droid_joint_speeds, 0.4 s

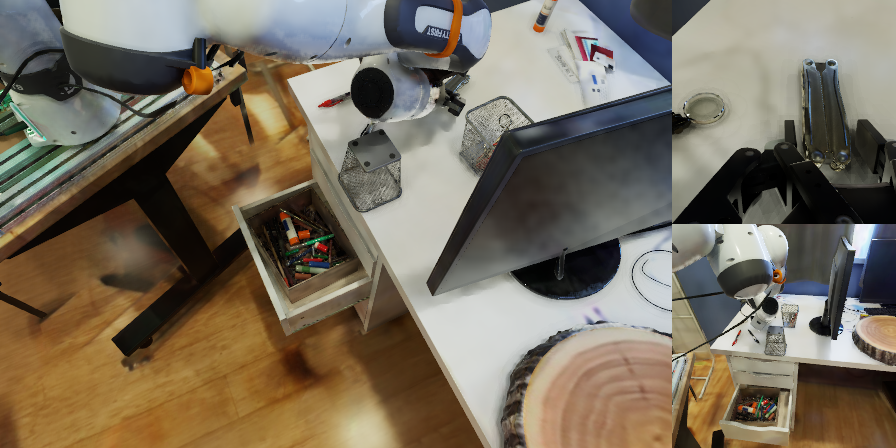R joints 0 74 54 -101 79 181 23, 418 546 17, -2 79 -61, 100 3 0, 49. Camera 680 -92 681, -30 35 -89, 75 67 1

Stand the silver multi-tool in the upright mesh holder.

[0.00, 0.00, 0.00, 0.00, 0.00, 0.00, 0.00, 0.50]
